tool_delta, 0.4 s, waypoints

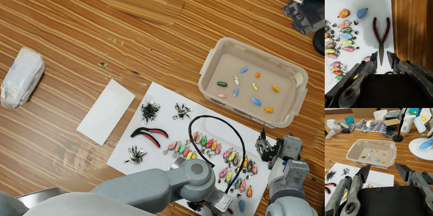R 310 1000 211, 14 63 76, 98 1 -19, 72. L 124 1162 34, 17 98 -12, -55 -1 -83, 26. Camera 1196, 0 96 27, 100 0 0

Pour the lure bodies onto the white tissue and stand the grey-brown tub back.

R500528543496500513483 L487504449509507489538
